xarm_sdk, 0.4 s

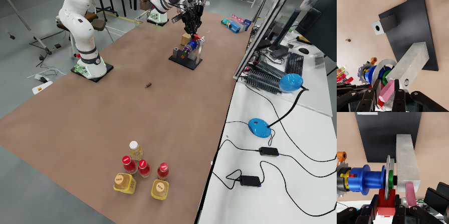R 556 2 224, 62 -7 -78, 9 100 -2, 31. L 530 82 227, 17 -67 -72, 42 71 -56, 27. Camera 834 -1081 767, -20 53 -83, 89 44 6
right.set_servo_cartesian([555.9, 1.9, 224.4, -178.6, 38.4, 175.8])
right.set_gripper_position(290)
left.set_servo_cartesian([529.6, 81.8, 226.5, -142.1, 24.0, 166.9])
left.set_gripper_position(251)

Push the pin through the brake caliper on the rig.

right.set_servo_cartesian([552.8, 1.0, 219.5, -179.0, 38.2, 176.1])
right.set_gripper_position(7)
left.set_servo_cartesian([480.0, 94.3, 205.6, -134.2, 13.8, 187.1])
left.set_gripper_position(247)
